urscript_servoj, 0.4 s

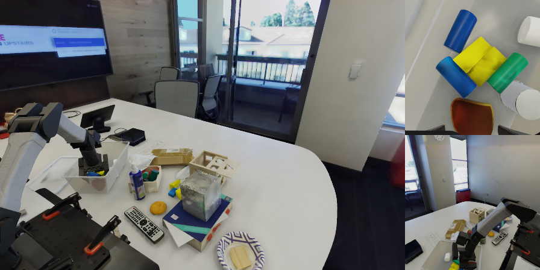R joints 34 149 100 -21 -7 -17, 407 287 40, 22 30 -93, 80 -60 -1, 74. Camera -14 -529 654, 79 43 -44, 48 -88 0
servoj([0.5979, 2.6008, 1.7454, -0.3615, -0.1253, -0.3019])
rq_move(0)

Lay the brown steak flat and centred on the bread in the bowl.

servoj([0.6000, 2.6526, 1.8060, -0.3582, -0.1026, -0.2472])
